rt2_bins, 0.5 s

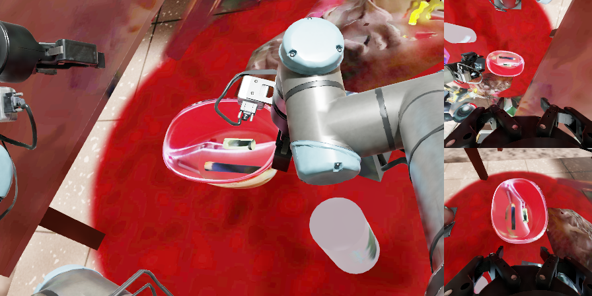R 378 79 116, 5 39 -92, 99 -13 0, 88. L 365 316 409, 47 1 -88, -3 100 0, 88. Camera 1 -203 868, 39 44 -81, 18 -90 -40

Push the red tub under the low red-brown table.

0 129 136 106 127 128 133 0 128 128 128 128 128 128 0
